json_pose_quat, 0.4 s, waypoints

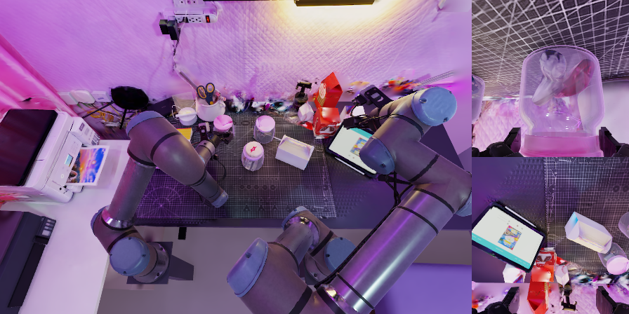R 371 -412 435, 48 -2 -87, 3 100 -1, 87. L 615 68 99, 88 -33 -33, 35 94 0, 87. Camera -99 -26 1090, 48 2 -88, 1 -100 -2
{"right": {"position": [0.371, -0.412, 0.435], "rotation": [0.251, 0.011, 0.968, -0.007], "gripper": 0.087}, "left": {"position": [0.615, 0.068, 0.099], "rotation": [0.570, 0.147, 0.802, -0.105], "gripper": 0.087}}

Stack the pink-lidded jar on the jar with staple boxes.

{"left": {"position": [0.621, 0.066, 0.097], "rotation": [0.570, 0.147, 0.802, -0.103], "gripper": 0.086}}
